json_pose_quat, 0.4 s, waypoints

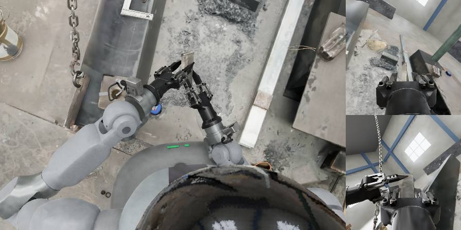R 418 -31 400, 89 39 21, 43 -66 -61, 44. L 441 -27 423, 66 -64 -40, -43 -75 50, 41. Camera 119 33 1240, 19 -1 -98, -5 -100 0
{"right": {"position": [0.418, -0.031, 0.400], "rotation": [0.403, -0.623, 0.082, -0.665], "gripper": 0.044}, "left": {"position": [0.441, -0.027, 0.423], "rotation": [0.341, 0.832, -0.084, 0.430], "gripper": 0.041}}

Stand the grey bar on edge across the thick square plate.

{"right": {"gripper": 0.000}, "left": {"position": [0.441, -0.026, 0.423], "gripper": 0.000}}
